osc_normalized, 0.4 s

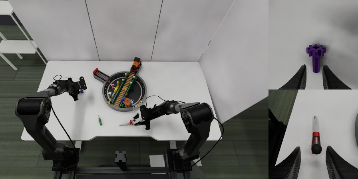R 196 -68 57, -13 73 -67, 99 16 -2, 35. L 395 319 54, 39 1 -92, -86 -36 -36, 21. Camera -106 -36 939, 51 -2 -86, 1 -100 3

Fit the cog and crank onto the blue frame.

[-0.009, 0.004, -0.022, -0.008, -0.014, 0.011, 0.32, 0.006, 0.001, -0.020, 0.000, 0.000, 0.000, 0.58]
